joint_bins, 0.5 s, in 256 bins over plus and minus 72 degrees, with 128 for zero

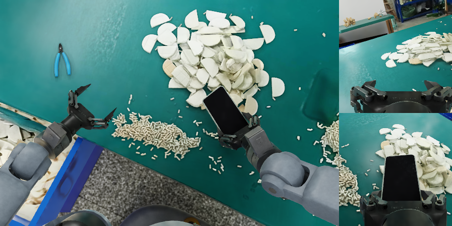R joints 36 52 -93 120 92 -17 31, 440 38 109, 46 50 -73, 82 -55 14, 84. L joints 132 -46 -69 -121 -38 -3 11, 350 412 119, 89 -16 -42, -28 -93 -22, 103. Camera 93 75 1179, 26 12 -96, 42 -91 0

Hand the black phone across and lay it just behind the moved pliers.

134 145 126 112 89 129 85 106 133 137 123 128 140 115 144 255
